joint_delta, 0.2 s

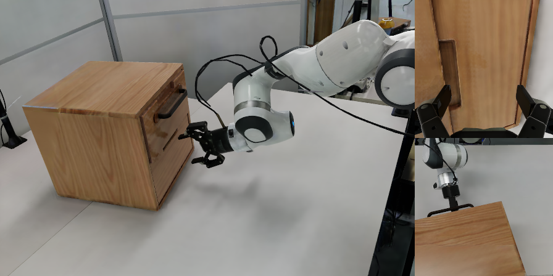R joints -3 24 2 -106 138 156 -57, 779 12 118, 89 28 -35, -34 -10 -93, 88. Camera 128 733 765, 52 -67 -53, -82 -56 -9

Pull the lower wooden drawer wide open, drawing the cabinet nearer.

R506538500551489515514500
